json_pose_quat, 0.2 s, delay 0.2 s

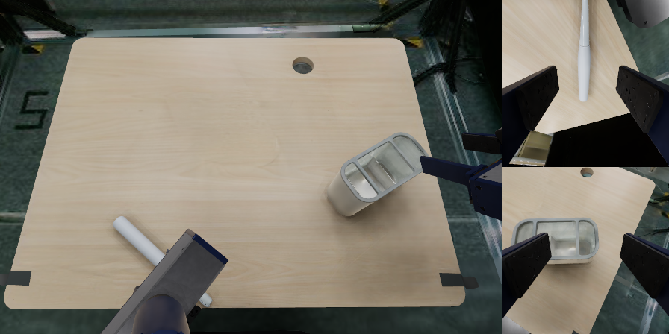R 495 -351 179, 53 29 -79, 47 -88 0, 71. L 338 72 101, 25 28 -93, -79 62 -2, 58. Camera 314 -59 579, 38 -1 -93, -1 -100 1
{"right": {"position": [0.495, -0.351, 0.179], "rotation": [0.079, -0.919, -0.230, -0.311], "gripper": 0.071}, "left": {"position": [0.338, 0.072, 0.101], "rotation": [0.176, -0.432, 0.881, 0.073], "gripper": 0.058}}

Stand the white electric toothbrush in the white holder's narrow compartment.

{"right": {"position": [0.496, -0.351, 0.182], "rotation": [0.078, -0.917, -0.230, -0.315], "gripper": 0.069}, "left": {"position": [0.331, 0.057, 0.095], "rotation": [0.174, -0.414, 0.890, 0.081]}}
